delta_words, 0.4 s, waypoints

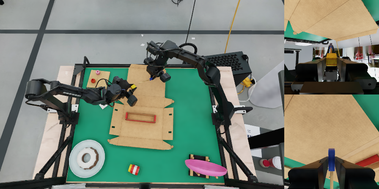R 59 900 511, -32 91 -27, 63 -1 -78, 11. L -54 854 423, 70 43 57, -63 -1 78, 22. Camera 1012, -1 91 40, 100 1 0

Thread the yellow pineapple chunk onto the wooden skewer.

R away 1 tipaway 0 close 11 L right 4 down 2 away 4 tipaway 0 close 3
